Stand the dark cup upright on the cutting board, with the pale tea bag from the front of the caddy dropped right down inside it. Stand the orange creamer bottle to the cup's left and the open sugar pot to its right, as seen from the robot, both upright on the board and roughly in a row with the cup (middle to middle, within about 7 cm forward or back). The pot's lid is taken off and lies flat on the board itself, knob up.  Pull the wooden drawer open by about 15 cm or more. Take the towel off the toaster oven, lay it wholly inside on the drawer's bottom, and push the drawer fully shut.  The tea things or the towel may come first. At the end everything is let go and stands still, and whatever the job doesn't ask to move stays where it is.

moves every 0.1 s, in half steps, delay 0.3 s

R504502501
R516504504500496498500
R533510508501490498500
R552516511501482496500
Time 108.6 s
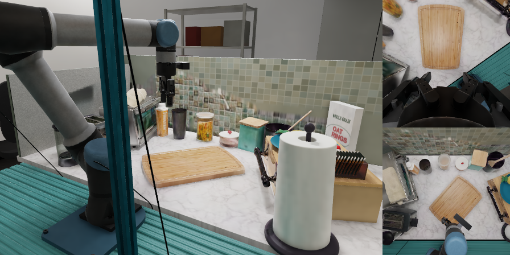C518 R476558505499600498534498406085

R569524511503478495500
R582532512500474494500
R595538509500470494500
R605544506498466492500
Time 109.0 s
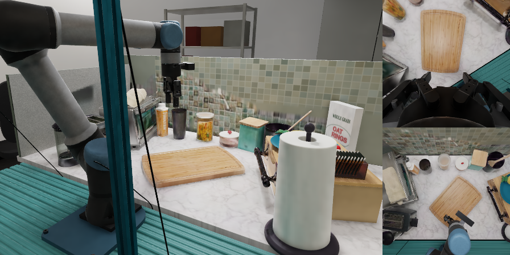C518 R483560507501600499541498409085

R612548500499464490500
R616554493498462490500
R620560486496460491500
R623562479493458489500
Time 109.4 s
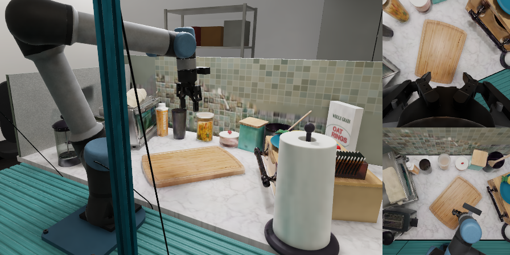C518 R501565509507600500558496419085

R621564471493458489500
R617566464491460490500
R609568458489462490500
R602568453487462491500
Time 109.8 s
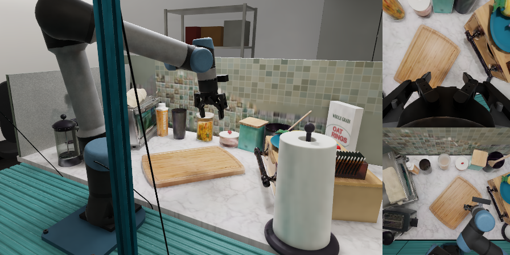C518 R524574507515599501576489436085

R594568449487464491500
R586564449486466493500
R573560448486470493500
R562556451486472495500
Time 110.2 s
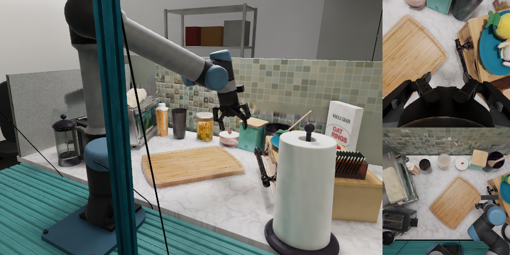C518 R546584500523597500588479458085

R551548456490476494500
R538542463491482498500
R524534471494486500500
R512524481494492501500
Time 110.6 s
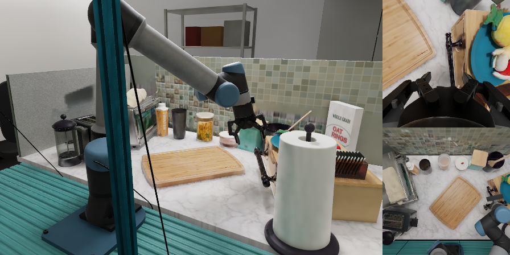C518 R560593491529596497593471478085

R502514491
R497510497
R496508499
R496508499
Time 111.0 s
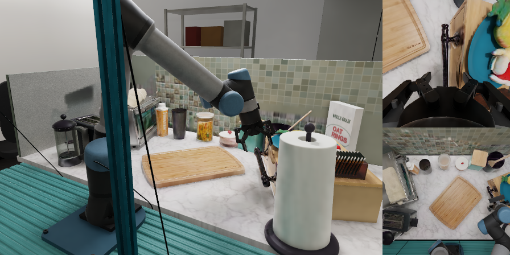C518 R565597487531595496594469486085

R496508499
R496508499
R496506499
R496504499
R498504499
hold
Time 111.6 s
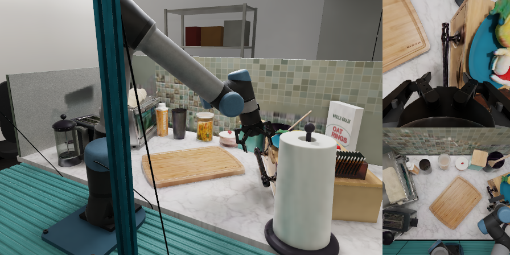C518 R565598487531595496594469487085

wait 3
R501512498500500500460
R503522497500500500460
R505532497500500500460
R505532497500500500467
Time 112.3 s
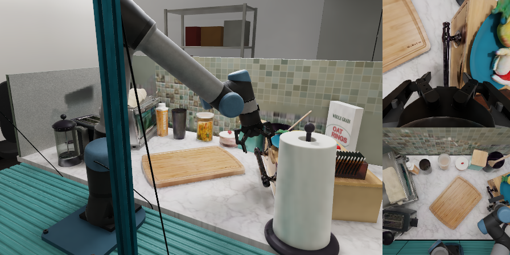C518 R565599487530595496594469487084

R503532497500500500481
R506530499500500500493
R508530498
R512532497
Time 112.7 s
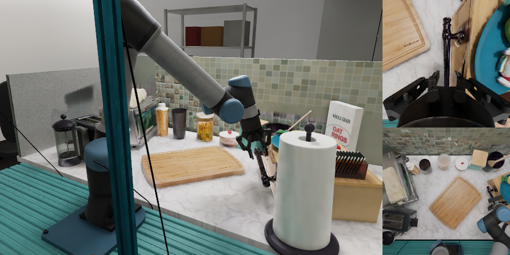C518 R566604486530595495594469487038

R510532498
R510532499
R506520500
R504510499500500500489
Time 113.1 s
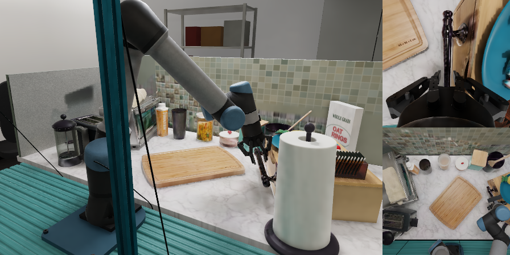C518 R567609486530595495594469487034

R500500500502500500489
R500500500502500500490
hold
hold
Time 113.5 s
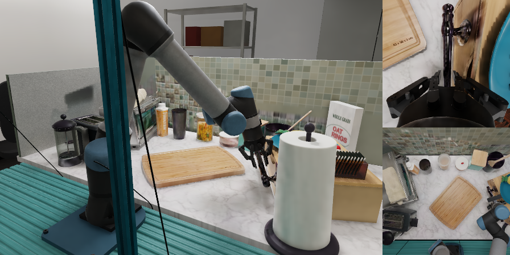C518 R568613485530595495594469487028

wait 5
R490500502
R478500504
R468500504
R466498505
R467498507
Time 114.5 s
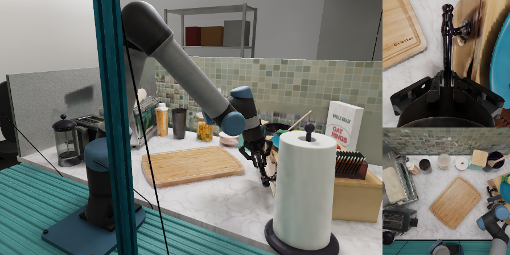C518 R567613486531595496594469487023

R467498507
R467500507
R466500505
R466500505
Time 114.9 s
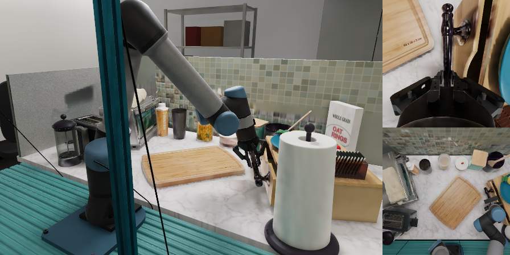C518 R562613486530595496594469487023

R465498507
R465498507
R465498507
R466500505
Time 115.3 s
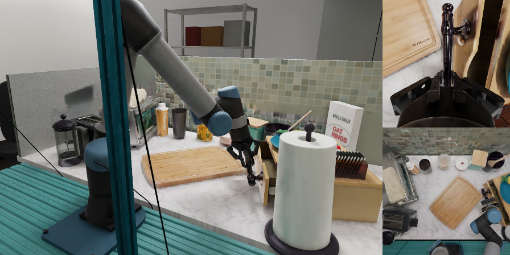C518 R556613487531595496594469487023

R466500505
R466498505
R467498507
R467498507
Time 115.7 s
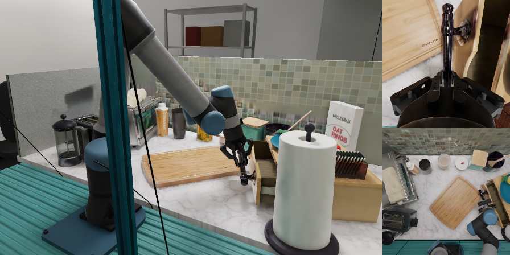C518 R550613488531595496594469487023

R467500507
R466500505
R466500505
R464500505
